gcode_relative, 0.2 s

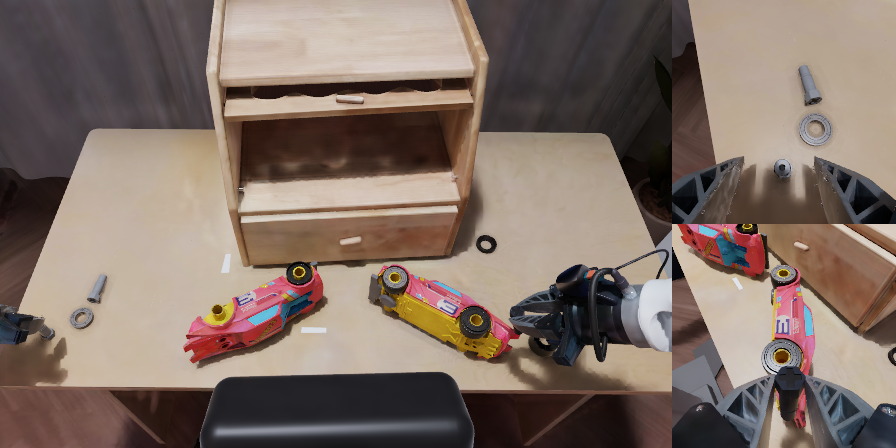R 317 -280 170, 35 58 -74, 85 -52 0, 20. L 372 487 82, 49 -18 -85, -35 -94 -1, 48. Camera -4 2 853, 58 -2 -81, -2 -100 1

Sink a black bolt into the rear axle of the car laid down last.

T1 G91 G1 X-0.2 Y0.4 Z-0.4 A0.0 B0.0 C0.0 S0.0
T2 G91 G1 X0.0 Y-0.1 Z-0.5 A0.0 B0.0 C0.0 S47.7
